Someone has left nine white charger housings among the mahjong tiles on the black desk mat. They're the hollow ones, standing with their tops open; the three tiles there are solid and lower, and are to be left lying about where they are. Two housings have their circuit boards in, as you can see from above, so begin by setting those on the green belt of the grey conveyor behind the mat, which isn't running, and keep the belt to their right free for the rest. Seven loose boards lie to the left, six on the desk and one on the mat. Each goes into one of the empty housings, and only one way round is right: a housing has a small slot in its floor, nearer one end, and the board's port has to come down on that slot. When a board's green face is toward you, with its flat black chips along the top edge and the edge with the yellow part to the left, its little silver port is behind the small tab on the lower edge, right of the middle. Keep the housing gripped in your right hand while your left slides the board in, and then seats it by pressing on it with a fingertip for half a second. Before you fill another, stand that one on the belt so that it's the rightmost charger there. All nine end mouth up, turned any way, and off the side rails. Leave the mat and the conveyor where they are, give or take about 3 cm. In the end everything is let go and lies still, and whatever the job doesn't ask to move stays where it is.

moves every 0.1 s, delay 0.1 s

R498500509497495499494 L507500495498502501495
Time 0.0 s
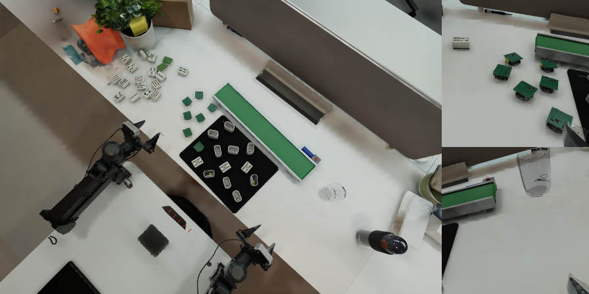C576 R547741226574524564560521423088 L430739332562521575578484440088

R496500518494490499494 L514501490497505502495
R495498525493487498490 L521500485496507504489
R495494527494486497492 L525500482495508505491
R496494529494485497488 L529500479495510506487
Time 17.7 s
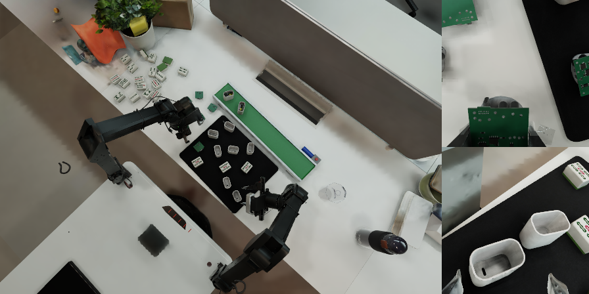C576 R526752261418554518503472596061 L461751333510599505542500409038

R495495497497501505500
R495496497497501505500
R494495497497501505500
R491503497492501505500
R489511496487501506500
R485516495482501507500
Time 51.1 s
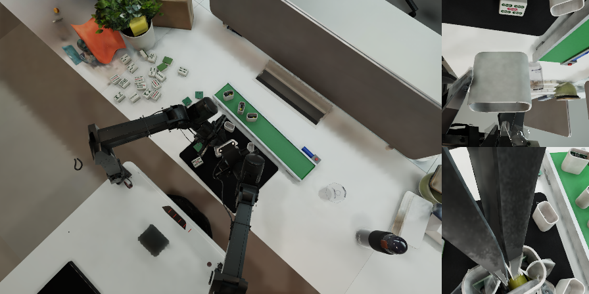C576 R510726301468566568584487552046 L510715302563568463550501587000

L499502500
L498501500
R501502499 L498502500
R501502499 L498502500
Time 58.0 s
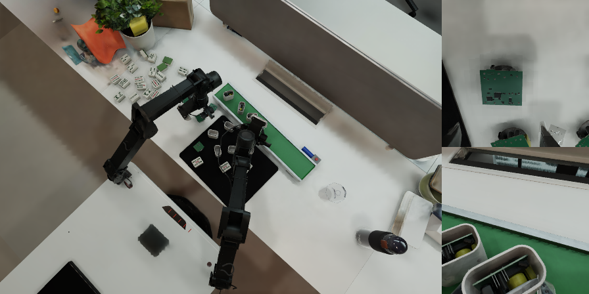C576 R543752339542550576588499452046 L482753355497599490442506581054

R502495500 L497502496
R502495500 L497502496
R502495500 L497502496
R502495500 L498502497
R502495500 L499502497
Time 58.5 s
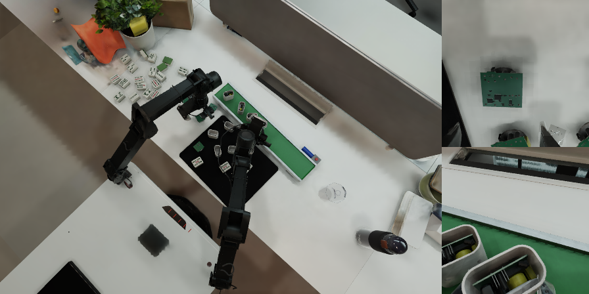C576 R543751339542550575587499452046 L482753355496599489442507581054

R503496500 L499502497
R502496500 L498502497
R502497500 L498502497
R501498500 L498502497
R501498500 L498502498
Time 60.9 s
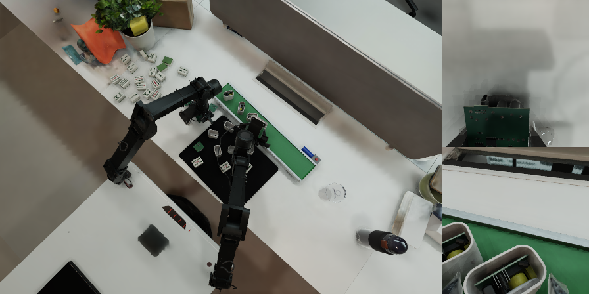C576 R543754339546549575585499448061 L482766353496599488441507581038

R497484487498501500500 L496470496500500500489
R490479477492494501494 L496460497501500499490
R483479470487487501494 L497460497
R483495464481481503486 L497476497500500500490
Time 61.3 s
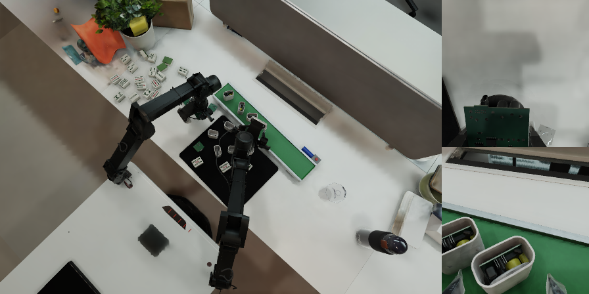C576 R540746332540554574589497454056 L482753354498600490441507581038

R487511460477479505489 L497492498500500500490
R490520457476478507492 L498501498
R488521456477477508500
R487515464482480509500 L499497499
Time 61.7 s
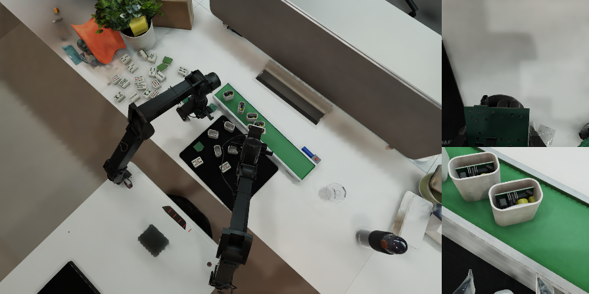C576 R536749318516575564598496480043 L482752353498600490441507581038

R489512471486483508500 L499497499
R494506484493491504500 L499497499
R498501494498497501500 L499497499
R499498498 L498498499
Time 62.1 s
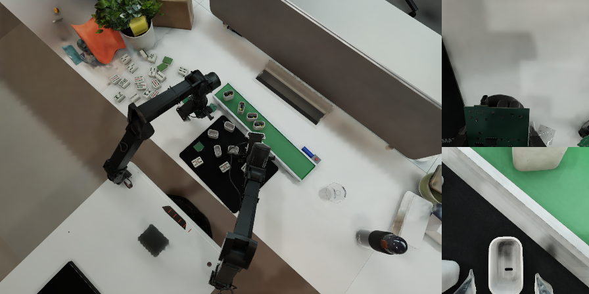C576 R535752311504582557600501491043 L482752353499600491441507581038

R499499498 L498498498
R499500498 L498498499
R499501498 L499497499
R499500498 L499497499
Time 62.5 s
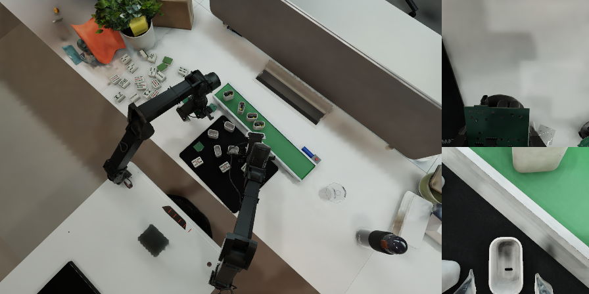C576 R535752311504582557600501491043 L482752353499600491441507581038

L499498499
R499500498 L498498499
R499500498 L498498499
L498498499
L498498498
L498498499
L499498499
L499498499
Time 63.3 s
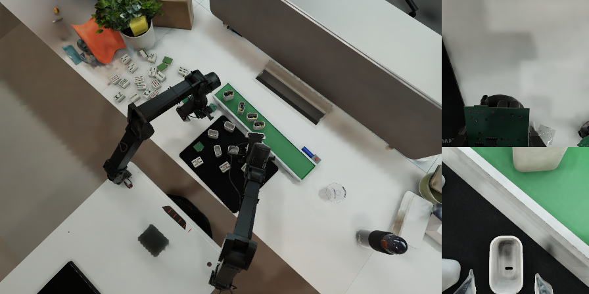C576 R535752310504582557600501492043 L481752353498600491441507581038

R500506503 L501494496499501494490
R500512506501499500500 L502489493499502488490
R501517509 L503484492499502483490
R501521509 L504482492500502481490
R500521509 L503482490500503479490
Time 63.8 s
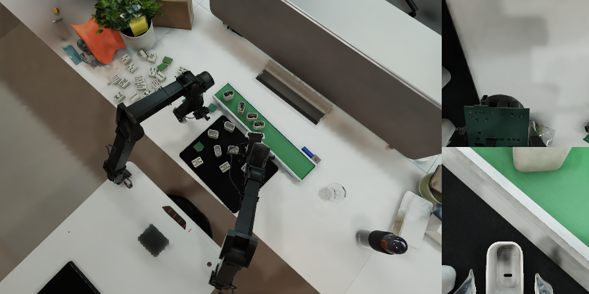C576 R535756312504582557600501492043 L480747350515598489444518581038

R500519508 L503480489501504477490
R499513505500499500472 L504477489502505475490
R499507501499500501472 L504476488503506473490
R499504501499500501486 L504474486504508471490
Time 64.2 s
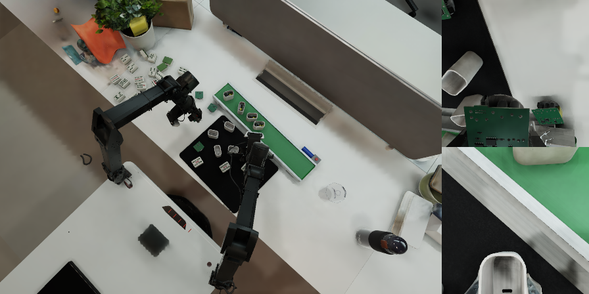C576 R535760314503582557600501493027 L479740344542590489455531584038

R499504501499500500489 L504471485505509470490
R501492498499502500489 L504469484507511469490
R502480495498504500489 L503468484509512468490
R510477477496519501490 L503468484511513468490
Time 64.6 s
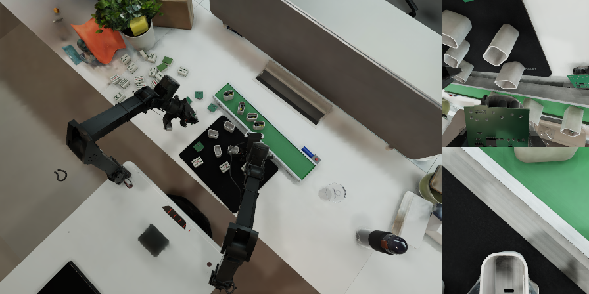C576 R535759312504584555600501492027 L478730338571570488477538590038

R516479461496533501490 L502467483512514469490
R523490447498545501490 L502466483513515470490
R526497442501552500490 L501466482514516471490
R524499450504547498490 L500467482516516473490
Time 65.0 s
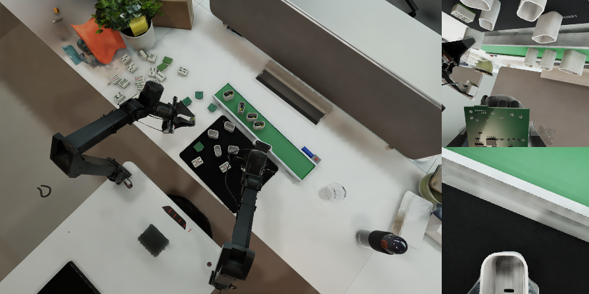C576 R541753295528585544584500446027 L477719331589542483505528596038

R521499460506540497490 L498468482517516474490
R514508477505525497490 L498472484516515478490
R510516488503515498490 L498475486514513481490
R504520497502506499490 L499485492509507489490
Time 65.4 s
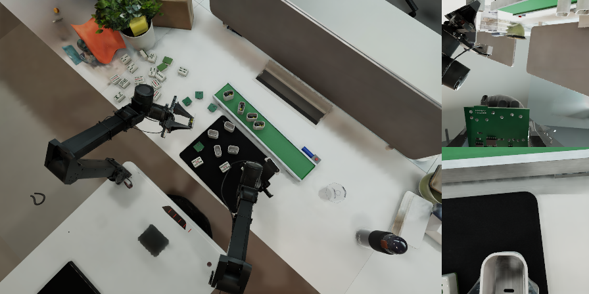C576 R546755284544583535561501420027 L475710325594521473526506596038

R502522501 L500494498504502496490
R502516501 L501498501
R502507500500501499490
R502502500500501499526
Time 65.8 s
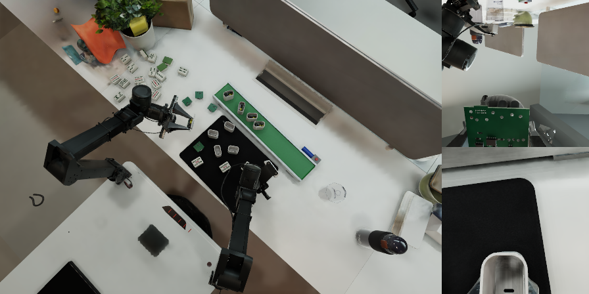C576 R546760283545582535560502420027 L475709325594519472528503596038

R502502500499501499526
R502502500499501499516
R502502499
R501490497
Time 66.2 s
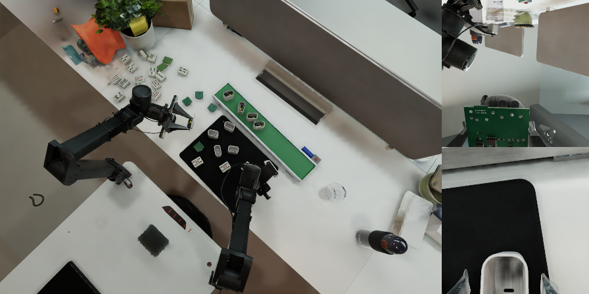C576 R546760283545582535560502420051 L475709325594519472528503596038

R500479495498502499500
R498463496498497501500
R496456496498492502500
R496465495495480505500
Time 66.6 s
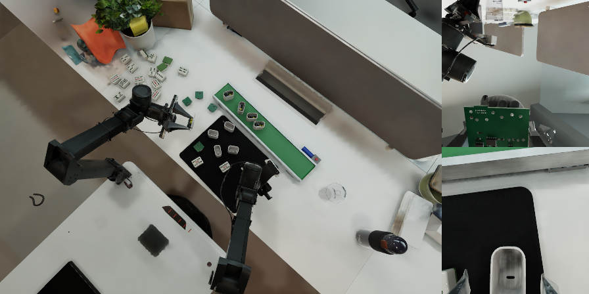C576 R544748283542583537563503422051 L475708325594518472528502596038

R498477493493470507500
R500492493491464508506
R499500496491461509506
R499508497494459509506
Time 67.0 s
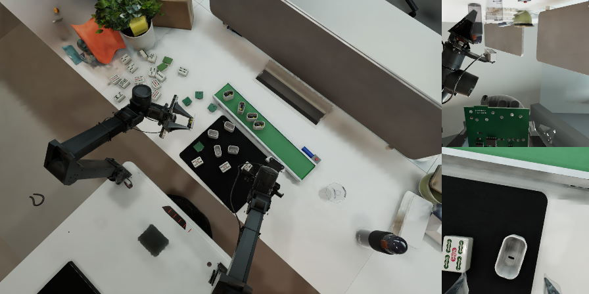C576 R545740281516589542588506453056 L476708325594518473528502596038

R498514496495457509500
R498514497503458508500
R498513498510460508500
R500511501518463505500
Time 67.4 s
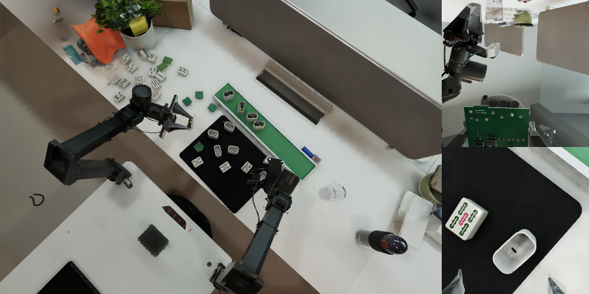C576 R546745279484588544598517501059 L476708325594518473528502596038

R502510503523465503500
R502509504527467502500
R501510502530469501500
R499509501528476500500
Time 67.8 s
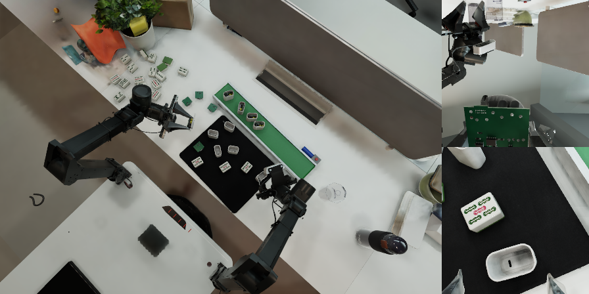C576 R548749279460571558589513545059 L476708325594518473528502596038

R499506501526482499500
R499503501515490500500
R497503500505495501500
R497502500
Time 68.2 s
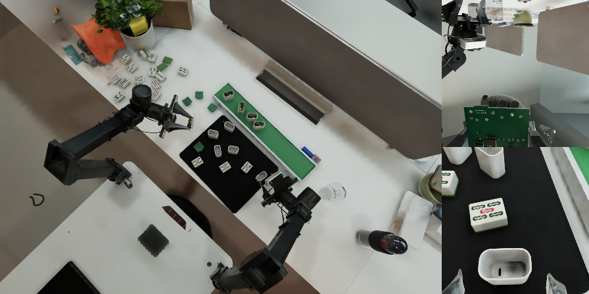C576 R549751278453559566581500558059 L476708325594518473528502596038

R497502500
R497502500
R497502500
R497501500
R497502500
R497502500
R497502500
R497502500
R497502500
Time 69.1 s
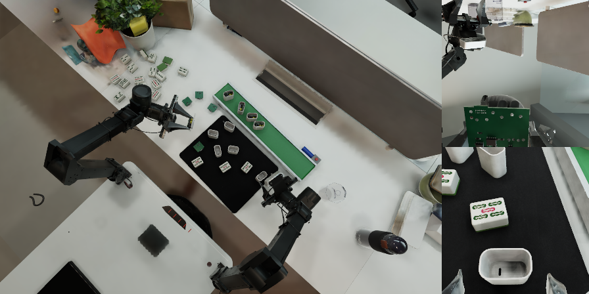C576 R549751278452559565581501559059 L476708325594518473528502596038

R497501500
hold
hold
hold
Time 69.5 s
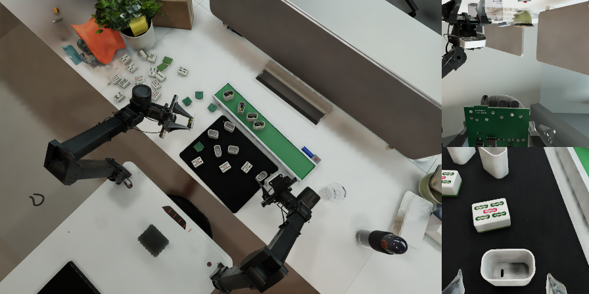C576 R549751278451558565581502559059 L476708325594518473528502596038

R499507504
R498515507500501499500
R497520509
R498521509
R499521508499500499500
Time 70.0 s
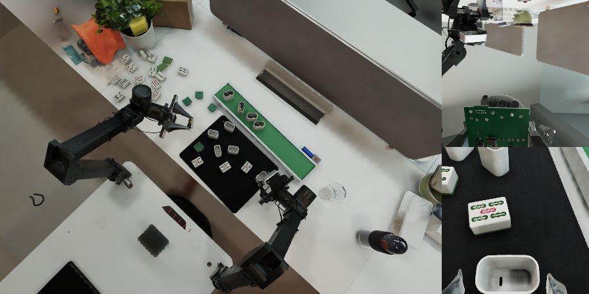C576 R547757281451557565580501560059 L476708325594518473528502596038

R499520507
R499512504499500499475
R500504501500500499475
R501502500500501499487
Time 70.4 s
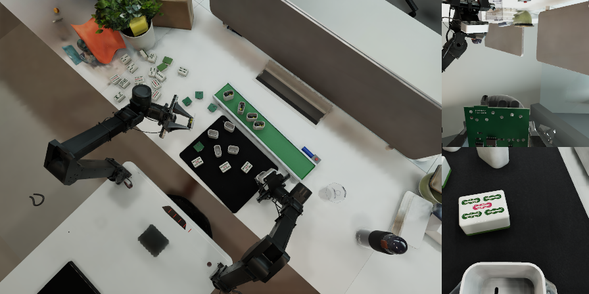C576 R545762283449557565580502561046 L476708325594518473528502596038

R501502500499501499490
R499488500499500499490 L508499496500502500490
R497475500498500500490 L517497491500504500490
R478460510500495501490 L530494481500509499490
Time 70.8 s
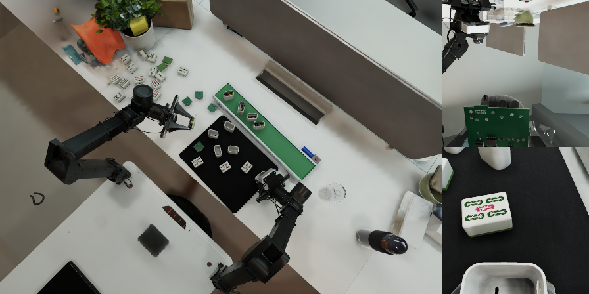C576 R544758283449557564579503561046 L478708323593518470531502595038

R460453519501490502490 L539492474500513499490
R443452526501486503490 L546491465499517499490
R440452527501485503490 L548491461498519500490
R442454526501486503490 L547496466499515500490
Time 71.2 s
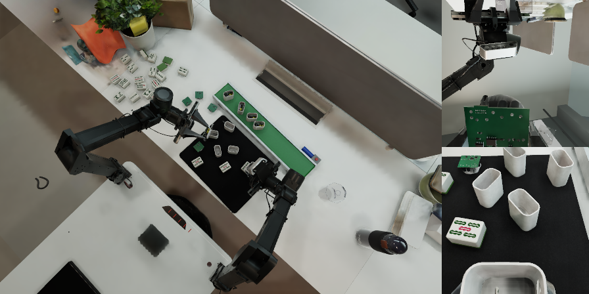C576 R526741292437555555567502574046 L496705311585517450551501586038

R444455525500486503490 L544501472500510499490
R457466519499490503490 L534507481500503500490
R468478512498493502490 L526508487
R487491506499497500490 L512504493500500500490
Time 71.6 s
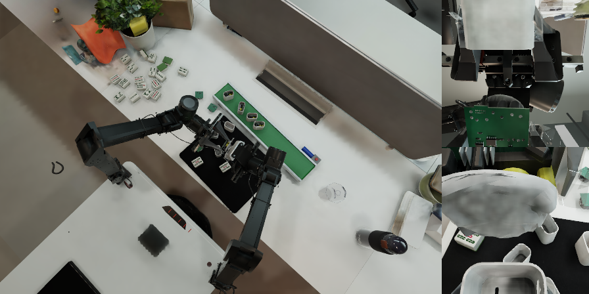C576 R508726301428553545554502584046 L510707301580517442559501581038

R499499503500500498490 L503501498
R504502502
R504501502
R504501501
R504501501
R504501501
R504501501
R504501501
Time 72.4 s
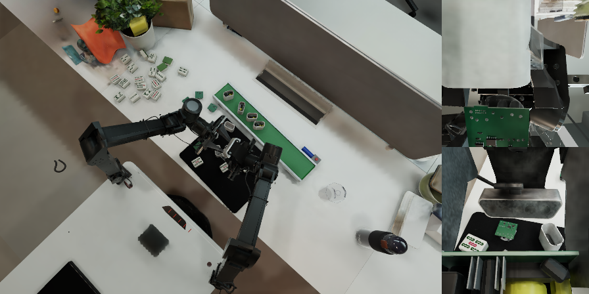C576 R507726301428553544553502584046 L511707301580517442559501581038

R503501501
hold
hold
hold
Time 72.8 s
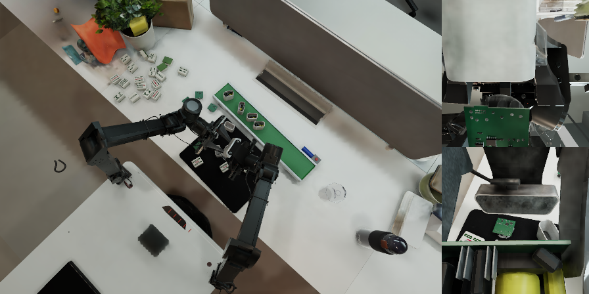C576 R507726302429554545554502584046 L511707300580517442559501581038

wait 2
L500505499
L500510499
L501512499
L501512499
L500514501
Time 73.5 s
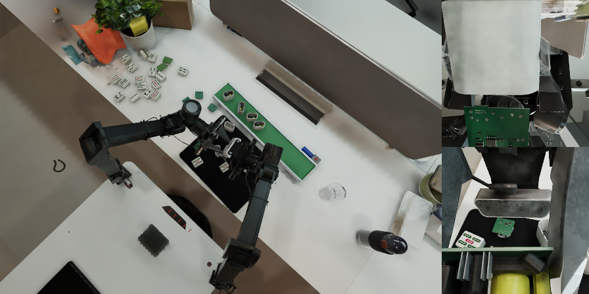C576 R507726302429554545554501584046 L510710300580516442559500581038

L499514502
L500515501
L500515502
L500510501
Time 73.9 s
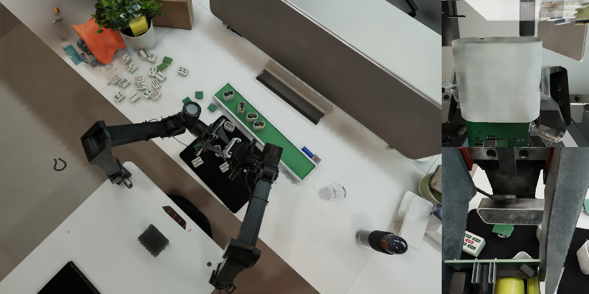C576 R507726302429554545554502584046 L510715300580516442559501581038

L500505501
L501503500
L501503500
L501503500
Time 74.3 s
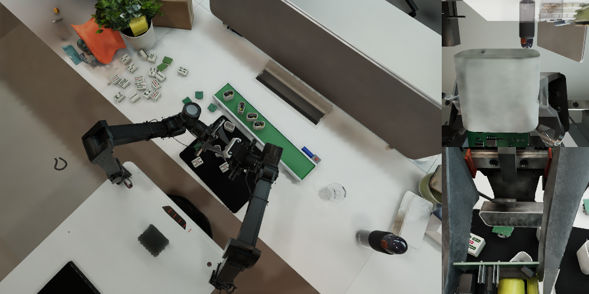C576 R507726302429554545554502584046 L510715301580516442559501581038

L501503500
L501503500
L501503500
L501503500
L501504500
L501503500
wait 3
L500501500500500500514
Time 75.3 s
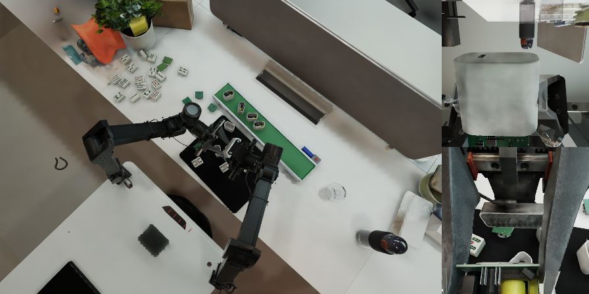C576 R507726302429554545554502584046 L510716301580516442559501581038

L500500500500500500513
L500500500500500500509
hold
R500501499499499499490 L500498501502499502500
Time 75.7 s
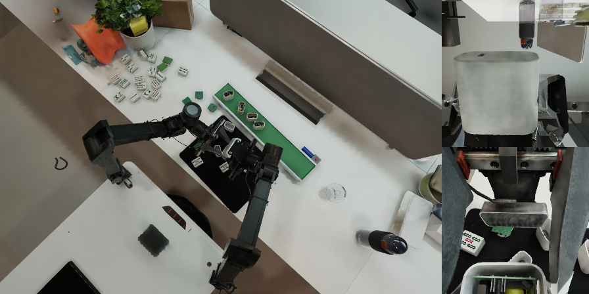C576 R508726302429554545554501584046 L510716301580516442559501581050

R501502498498500497490 L501496502503498505500
R501502498497500496490 L500494502504498507460
R501503498497500496490 L499494501505498507460
R501501499497499496490 L498497501506498509465
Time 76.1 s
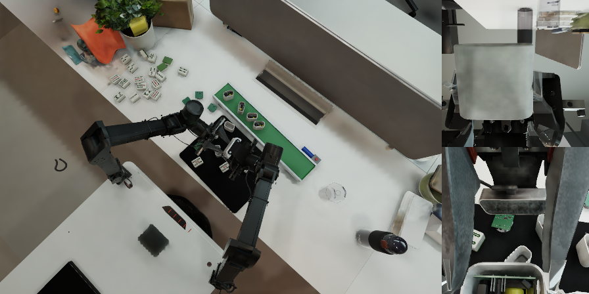C576 R509726301431558544555502583046 L510714301579524444558501582017

R500503499496499495490 L498498501507498510484
R500503498495499494490 L496500501508498512500
R500504498495499493490 L495502501508498513500
R500504498494500493490 L495505501509497514500
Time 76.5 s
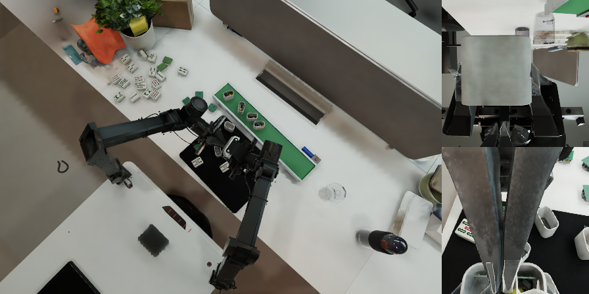C576 R509726301436565541555501584046 L510713302576539448556501583000

R501504498494500493490 L496506501509497515500
R501504497493500493490 L496509501509498517500
R502504497493500492490 L495512501510498518500
R501504497493500492490 L495512501509497517500
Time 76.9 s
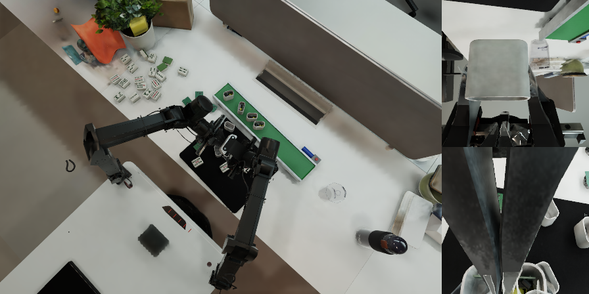C576 R510726301443573537555501583046 L510714302569558456554500584000

R501504497493500493490 L495511500509497516500
R500503498496500496490 L496507500505498510500
R499502500499499499490 L497503499501500505500
R499502501 L499501500
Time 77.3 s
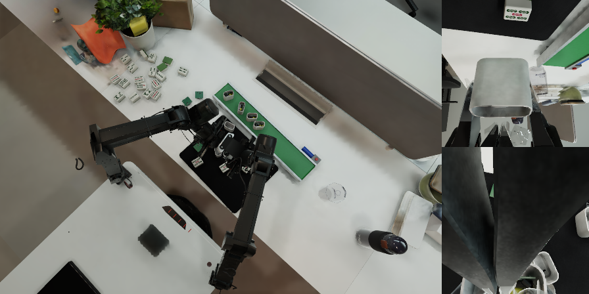C576 R510725300447578534555501584046 L509715301562569461553501585000

R498502501
R498502500 L498502500
R499502500 L498502500
R499502501 L498501500
R499502501 L498501500
R499502500 L498502500
R499502500 L498502500
R499502500 L498501500
R499502500 L498501500
R499502500 L498502500
R499502500 L498502500
R499502500 L498501500
L500505499
R499501500 L502508498
L503511498500501500500
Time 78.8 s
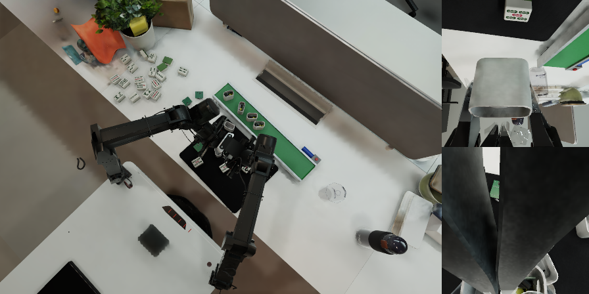C576 R510726300447578534555501584046 L510716302561569461553501585000

L504512497
R497492501503500501490 L501515498499500503500
R494484502505499501490 L498519497498500506500
R495485502505499501490 L497515498499500505500
